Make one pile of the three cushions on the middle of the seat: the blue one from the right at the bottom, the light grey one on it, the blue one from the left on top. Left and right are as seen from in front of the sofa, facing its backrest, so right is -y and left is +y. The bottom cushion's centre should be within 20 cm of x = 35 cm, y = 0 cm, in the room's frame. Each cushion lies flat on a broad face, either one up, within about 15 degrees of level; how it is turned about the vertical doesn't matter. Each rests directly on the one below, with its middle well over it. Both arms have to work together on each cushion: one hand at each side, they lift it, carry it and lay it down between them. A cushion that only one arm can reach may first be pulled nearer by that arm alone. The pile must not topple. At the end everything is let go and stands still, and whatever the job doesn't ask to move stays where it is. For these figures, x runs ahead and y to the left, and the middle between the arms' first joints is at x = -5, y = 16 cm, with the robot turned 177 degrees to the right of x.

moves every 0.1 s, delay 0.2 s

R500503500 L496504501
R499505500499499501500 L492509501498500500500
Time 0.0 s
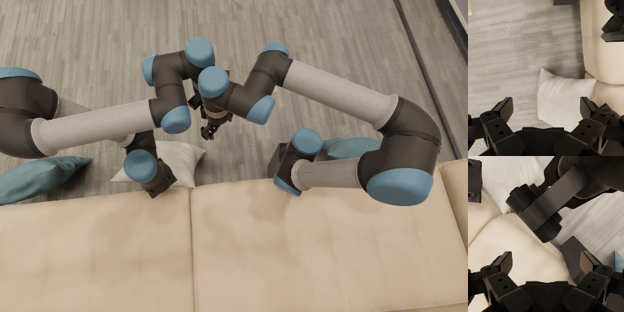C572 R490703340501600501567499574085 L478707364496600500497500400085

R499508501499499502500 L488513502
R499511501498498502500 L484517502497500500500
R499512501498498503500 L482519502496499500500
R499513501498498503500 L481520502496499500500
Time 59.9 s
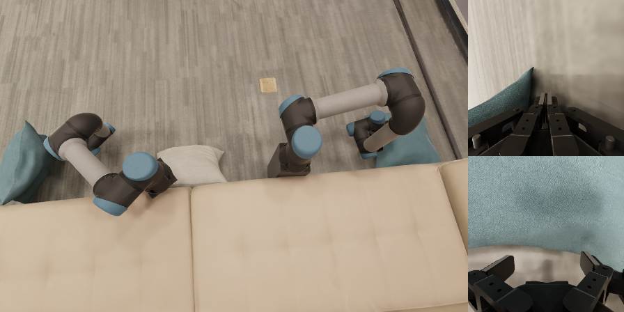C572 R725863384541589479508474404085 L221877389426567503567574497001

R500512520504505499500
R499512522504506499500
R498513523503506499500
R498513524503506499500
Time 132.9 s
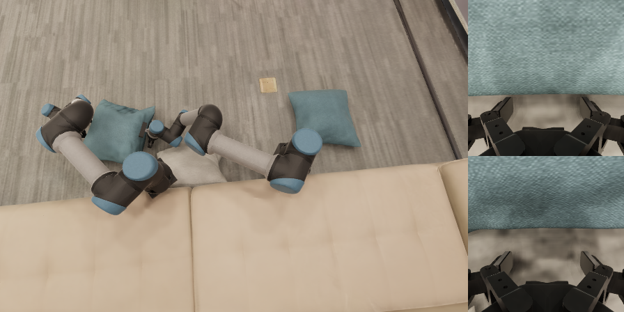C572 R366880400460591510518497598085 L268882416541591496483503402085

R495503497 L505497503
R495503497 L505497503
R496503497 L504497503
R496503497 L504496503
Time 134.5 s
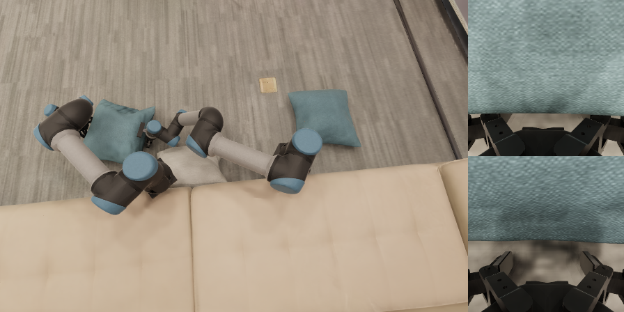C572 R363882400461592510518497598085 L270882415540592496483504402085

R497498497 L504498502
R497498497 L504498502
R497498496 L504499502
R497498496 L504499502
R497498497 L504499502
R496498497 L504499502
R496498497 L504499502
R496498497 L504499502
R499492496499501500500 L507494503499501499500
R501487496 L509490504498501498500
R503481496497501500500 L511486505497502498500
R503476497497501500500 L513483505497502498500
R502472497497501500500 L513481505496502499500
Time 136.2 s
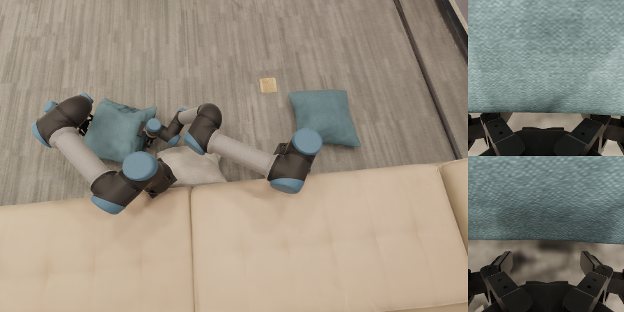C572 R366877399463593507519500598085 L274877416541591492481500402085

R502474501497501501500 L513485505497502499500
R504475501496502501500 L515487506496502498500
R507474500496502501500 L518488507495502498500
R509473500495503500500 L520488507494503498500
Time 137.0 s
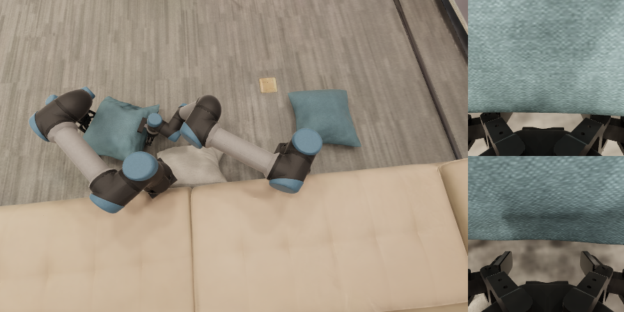C572 R371869398465594502522506597085 L279872418542589486478495403085

R507476501496502501500 L518489506495502498500
R507477501496502501500 L518490506495503498500
R508477501496502501500 L519490506495503498500
R509476501496502500500 L521489507494503498500
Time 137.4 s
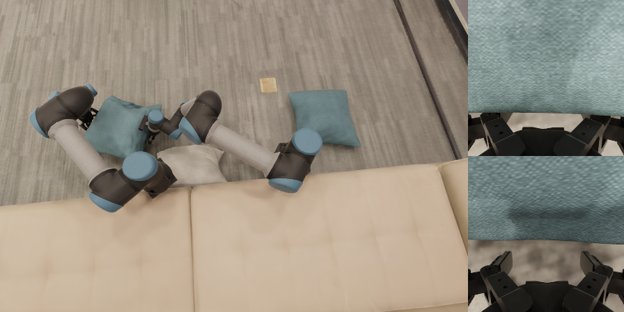C572 R375864398466594498525511596085 L284869419543588480476490403085

R511475501495502500500 L523489507494503499500
R512475501495503500500 L524488507494503499500
R512475501495503500500 L524488507494503499500
R512475501495503500500 L524488507494503498500
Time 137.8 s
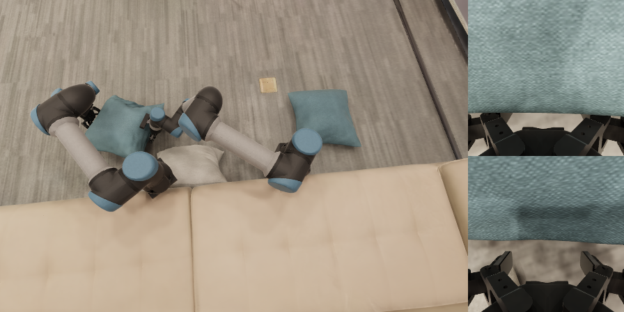C572 R378860397467594495527515595085 L288867420544587476474486404085

R512475501495503500500 L524489507494503498500
R509478501496502500500 L520490506495502498500
R509478501497502501500 L520490505496502498500
R510478501497502501500 L521490505496503499500
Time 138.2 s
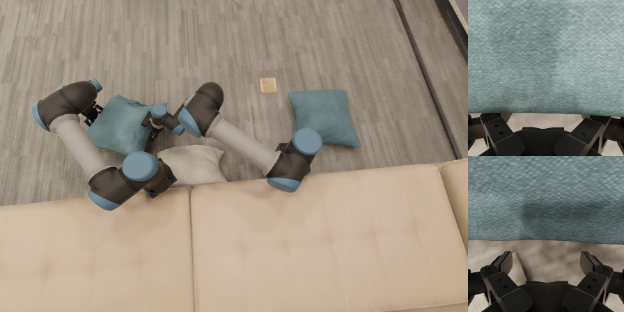C572 R383856397468594491529519594085 L293865422544585471472482406085

R511477501497502501500 L523490505496503499500
R512477501497502500500 L524489506496503499500
R513476501496503500500 L525489506495503498500
R513476501496503500500 L525488506495503498500
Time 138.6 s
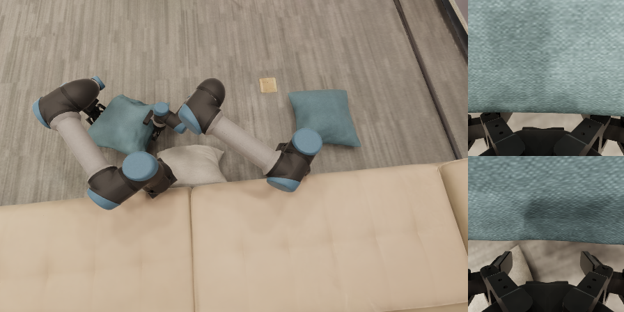C572 R386853396469594489531521593085 L297864423544584467470480407085

R513476501496503500500 L525488506495503498500
R513476501496503500500 L525488506495503498500
R510480501497502501500 L521490505496502499500
R510480501498502501500 L521490504497502499500
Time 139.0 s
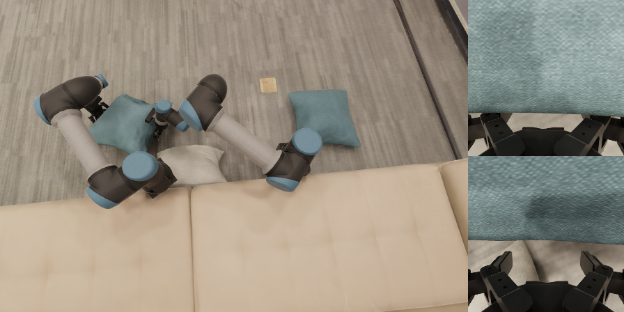C572 R391849396469594486533524591085 L303862424544582463468477408085

R511480501498502501500 L522490504497502499500
R512479501498502500500 L523489504497503499500
R513478501498502500500 L525488504496503499500
R514478501497502500500 L526488505496503498500
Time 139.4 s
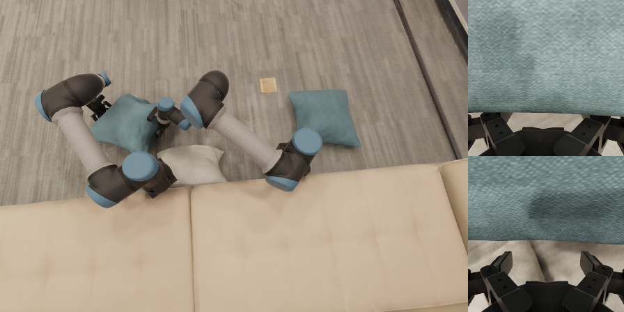C572 R395846395470594484535526590085 L307860424544581461466475409085

R514478501497502500500 L526488505496503498500
R514478501497502500500 L526488505496503498500
R515478501497503500500 L526488505496503498500
R511481501 L522490504497502499500
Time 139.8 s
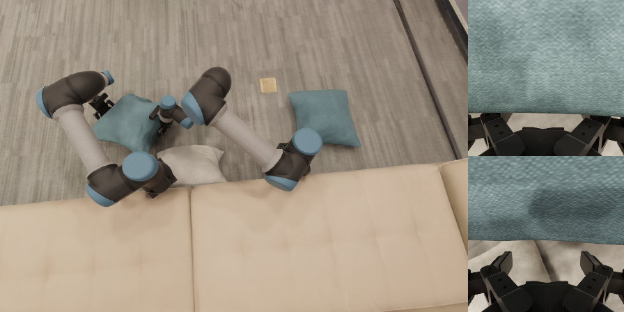C572 R398843395470594483537528589085 L311858425544579458464473411085

R511481501 L522490503497502499500
R512481501499502501500 L523489503498502499500
R513480501499502501500 L524489503498502499500
R514480501499502501500 L526488504498502499500
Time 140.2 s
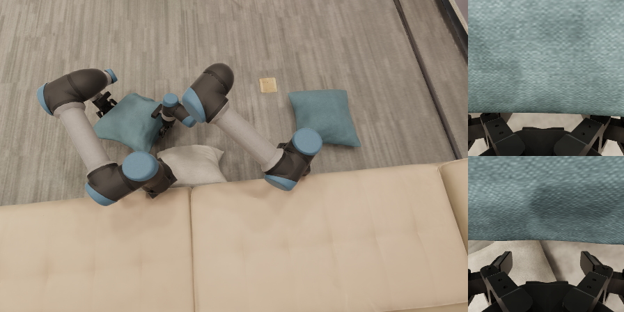C572 R403839395471594481539530587085 L317856426544578455462470412085

R514479501498502501500 L526488504498502498500
R515479501 L527488504498502498500
R515479500498502500500 L527488504497503498500
R515479500 L527488504497503498500
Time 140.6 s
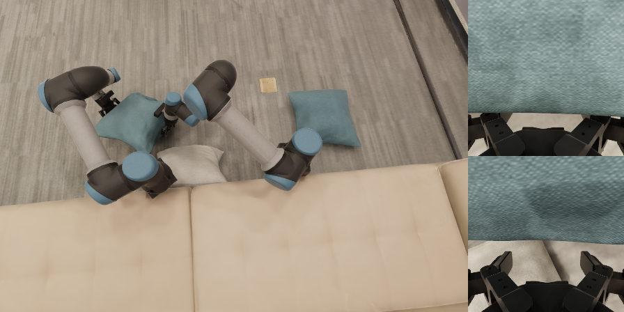C572 R407836394471594480540531586085 L321854426544577453461470413085

R511482501 L522489503498502499500
R511482501499502500500 L522489503498502499500
R512483500 L523489502
R513482500 L524489502498502499500
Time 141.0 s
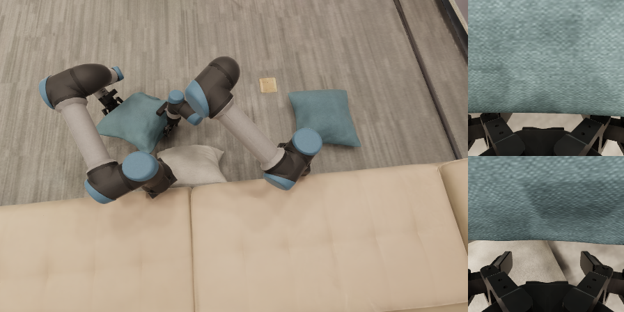C572 R412832394472593479542532585085 L327852426544575451459468415085

R515481500499502500500 L526488502
R515481500 L527488503498502498500
R515481500499502500500 L527488503499502498500
R516481500 L527488503499502498500
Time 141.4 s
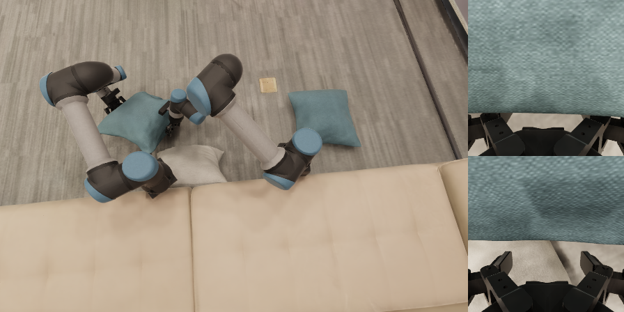C572 R416829393472593478543533584085 L332850427544574449458467416085

R516481499499502500500 L527488502499502498500
R512483500 L523490502
R512483500 L523489502499502499500
R512484500500502500500 L523489502
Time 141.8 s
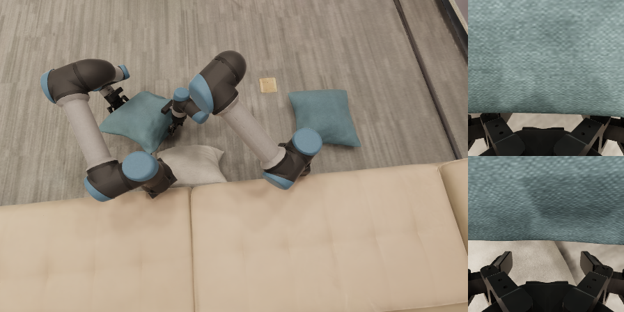C572 R421826392473593477545533583085 L337848427544573448456467416085

R513483499 L525489502499502499500
R514483499 L526488502
R515482499501502500500 L527488501499502499500
R516482499 L527488501499502498500
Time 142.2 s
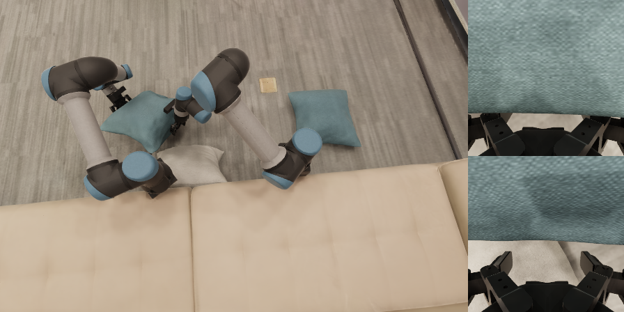C572 R425823391473594477546534582085 L342846427544573447455467417085

R516482499501502500500 L527488501499502498500
R516482499 L527488501499502498500
R512484500 L523490501
R512485500500502500500 L523489501500502499500
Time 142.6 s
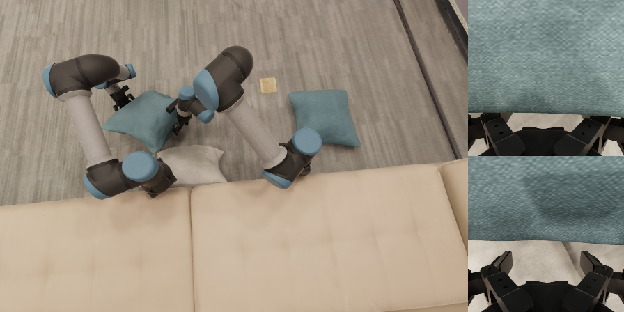C572 R429820390474594477548533581085 L347844427544572446453467418085

R512485499 L523489501
R513484499 L524489501500502499500
R514483498501502500500 L526488501
R515483498 L526488501500502498500
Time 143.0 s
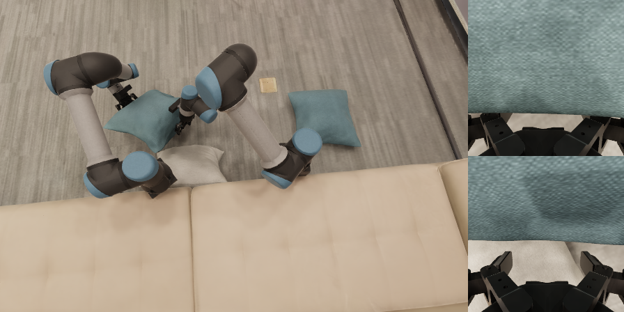C572 R433817389474594477549533580085 L352842427544572445452467419085

R516483497 L527488500500503498500
R516483497501502500500 L527488500500503498500
R516483497 L527488500500503498500
R512486499 L523489500
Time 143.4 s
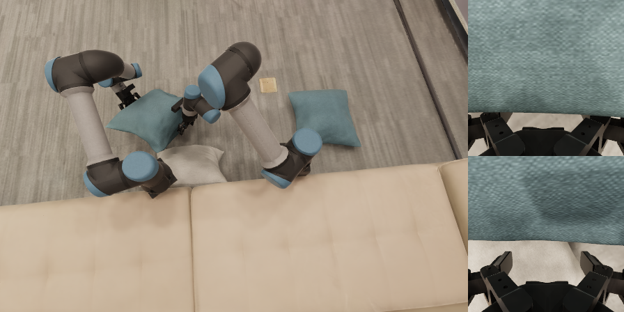C572 R438814388475594477551533580085 L357840427544571445450468419085

R511486499501502500500 L521490500
R510487499 L520490500
R509487498 L520490500500502499500
R509488498502502500500 L519490500
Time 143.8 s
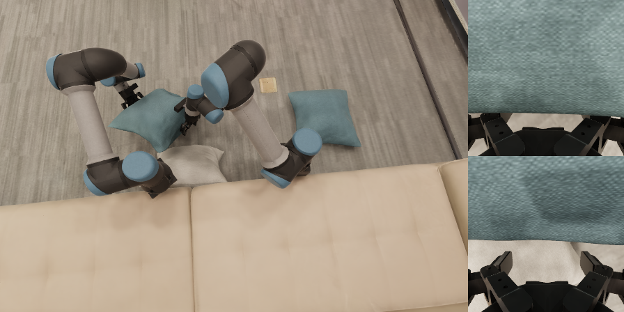C572 R442812386475594478552532579085 L362838427543571444449468420085

R508488498 L519491500
R507489499 L517491500501501499500
R506489499 L516492500
R505490500501501500500 L515492500501501499500
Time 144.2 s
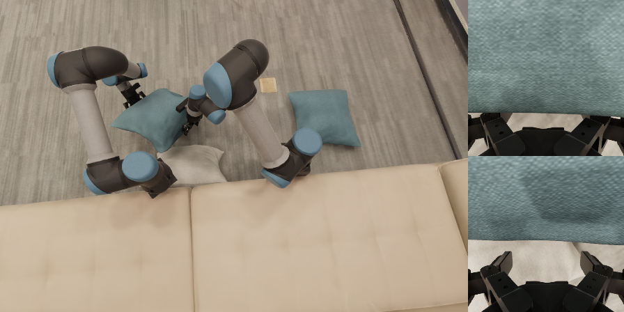C572 R445810385476595479553531579085 L366837426543570444448469421085

R505491500 L514493500
R504491500 L513493500
R503492500 L512493500500501499500
R503492501 L511494500
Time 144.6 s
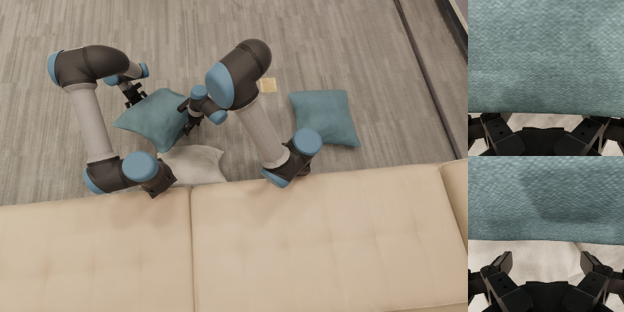C572 R446808384476595479554531578085 L368836426543571444447470421085

R502493501501501500500 L511494500
R502493501 L510494500
R501494501 L510494500500501499500
R501494501 L509495500
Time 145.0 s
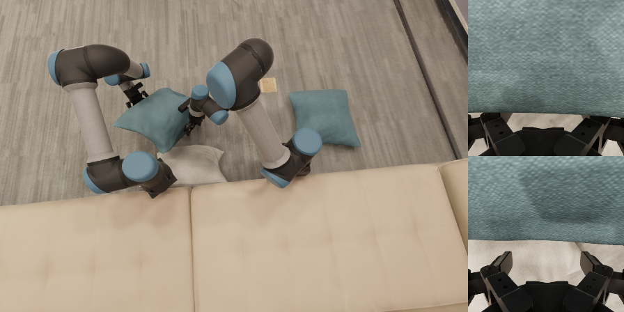C572 R448807384477595479554531578085 L370835426543570444447470421085

R500494501 L509495500
R500494501 L508495500
R500495501 L508495500
R500495501 L508495500
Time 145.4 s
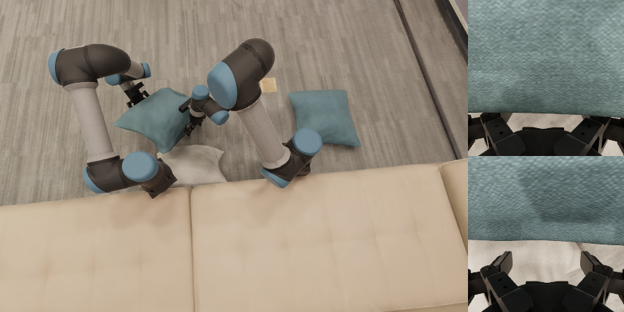C572 R449807383477595479555530578085 L371835426544570444446470421085

R500495502 L508495500
R500494502502501501500 L508495500
R500494502 L508495500500501499500
R500494502 L508495500
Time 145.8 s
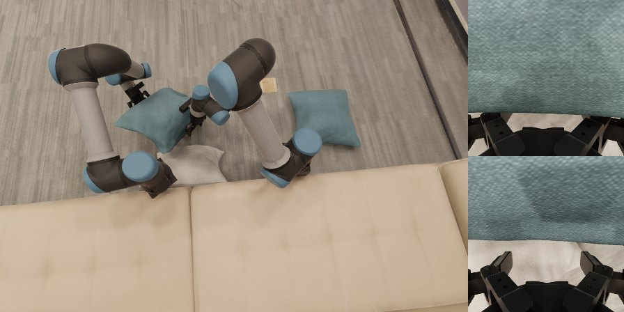C572 R450806383477595479555530578085 L372834426544570444446470421085

R500494502 L508495500
R499495502 L507495500
R498495502 L506496500
R497496502 L505496500
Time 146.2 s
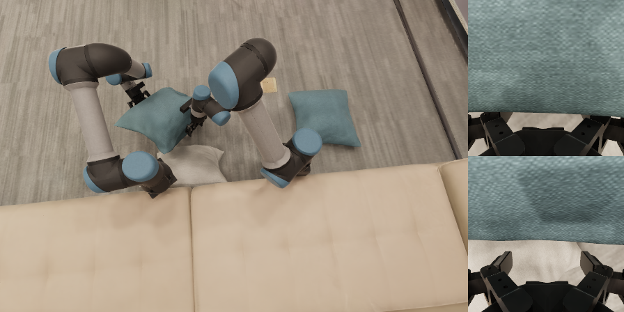C572 R450806383477595480556529578085 L373834426544570444446471421085

R497496502 L505496500
R497497502 L504496500
R497497502 L504496500
R497497502 L504497500
R497497503 L504497500
R497497503 L504497500
R497497503 L504497500
R497497503 L504497500
R497497502 L504497500
R497497502 L504497500
R497497502 L504497500
R501494500 L509494499500501499500
R505491498501501500500 L515492499501502499500
R509488496 L520490498501503499500
R511486495502502499500 L523488498501503498500
R513485494502502499500 L525488498501503498500
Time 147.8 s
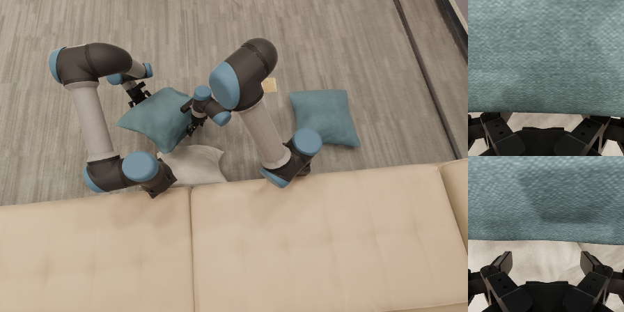C572 R452805382477595481556529578085 L375833426544570443445471422085

R513485493502503499500 L526487498501503498500
R514485493502503499500 L527487498502503498500
R514485493502503499500 L527487498502503498500
R510487494 L523489498501502498500
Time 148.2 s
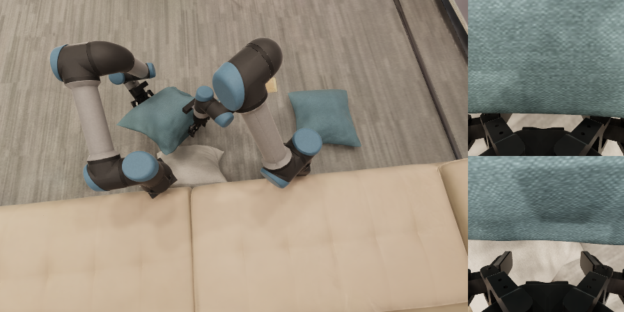C572 R456802380478596482558527577085 L380831425543570443443473423085

R510487494502502500500 L522489498501502498500
R510487493502502500500 L523489498501503498500
R510486492503502499500 L524488497501503498500
R511485491503502499500 L525487497502503498500
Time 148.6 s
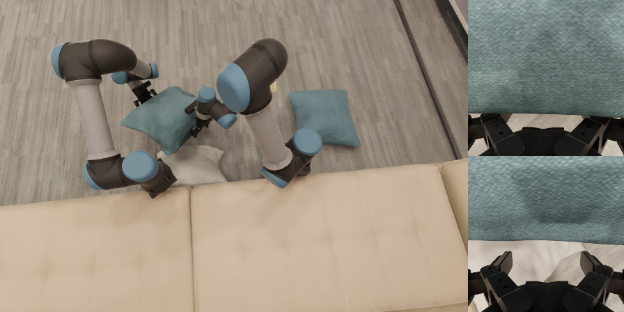C572 R459799378479596483560526576085 L385829425543570443441474423085

R511485491503503499500 L526487497502503498500
R512485490503503499500 L526487497502503498500
R512485490503503499500 L527487496502503498500
R512485490503503499500 L527487496501504498500
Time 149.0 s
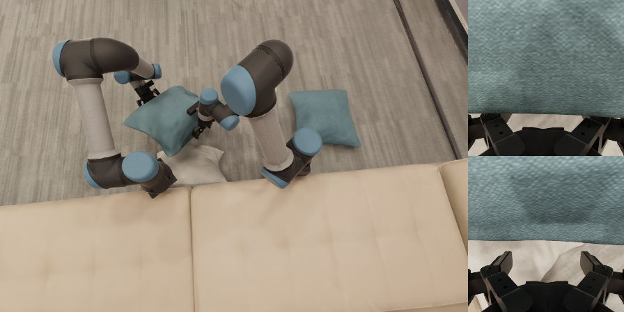C572 R463797375481597485562524575085 L390827424543570443439476424085

R509487492502502500500 L522488497501503498500
R508487492502502500500 L522488496501503498500
R508487491502502500500 L522488496501503498500
R509487490502503499500 L523488496502503498500
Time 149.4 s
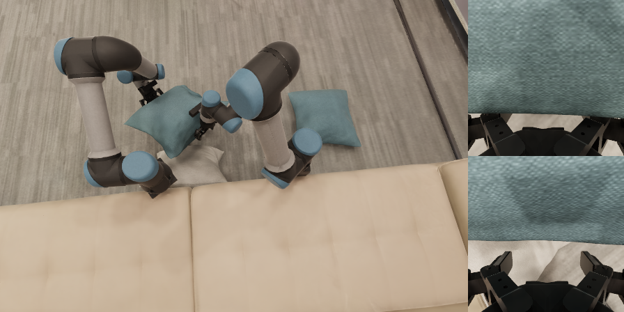C572 R466794373482597487564522574085 L395824424542571443437478426085

R510486489503503499500 L525487495502504498500
R510486488503503499500 L525487495502504498500
R510486487503503499500 L526486495502504497500
R510486487503503499500 L526486495502504497500
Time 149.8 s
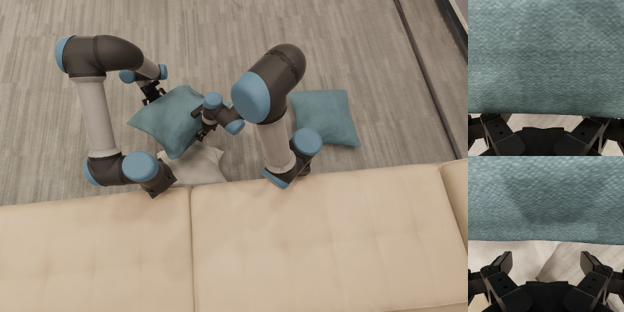C572 R469791370483598489566520572085 L400822423542571443435480427085

R511486487503503499500 L526486495502504497500
R508488490502503499500 L522489495501503498500
R508488490502503499500 L522489495501503498500
R508488489502503499500 L522488494501503498500
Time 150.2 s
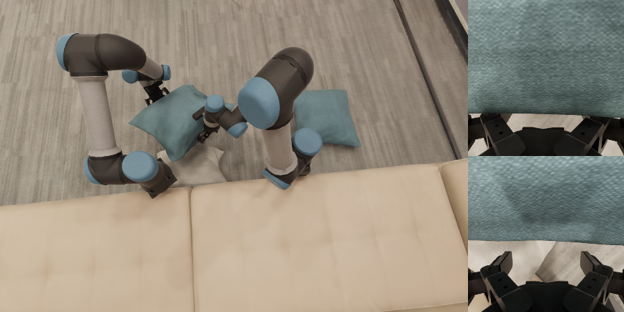C572 R472789366484598491568518571085 L405820422542571443432483428085

R508488488503503499500 L523487494502504498500
R509488487503503499500 L524487493502504498500
R509487486503503499500 L524486493502504498500
R509487486503503499500 L525486493502504498500
